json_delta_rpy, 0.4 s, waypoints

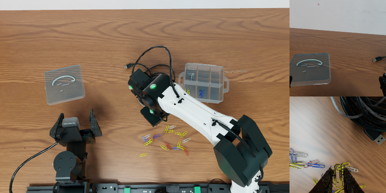R 261 14 79, 0 0 -100, 66 -75 0, 7. L 240 270 166, 99 11 -13, 12 -99 2, 86. Camera 41 30 897, 34 3 -94, 1 -100 -3

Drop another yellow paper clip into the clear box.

{"right": {"position": {"x": 74.2, "y": -90.2, "z": 7.9}, "rotation": {"roll": -1.3, "pitch": 0.9, "yaw": -28.1}, "grip": 0.00}, "left": {"rotation": {"roll": 0.0, "pitch": -0.1, "yaw": 0.0}}}
